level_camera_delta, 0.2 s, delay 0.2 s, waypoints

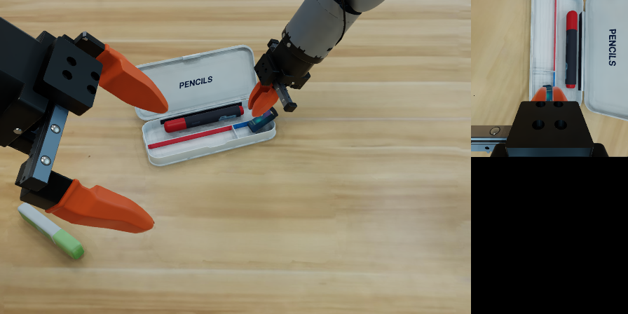R 21 433 524, -48 87 6, -32 -25 91, 8. L -66 218 214, 65 75 11, 2 -17 99, 91. Camera 488, -2 72 70, 100 2 0

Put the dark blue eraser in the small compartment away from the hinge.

R512507512497496504521
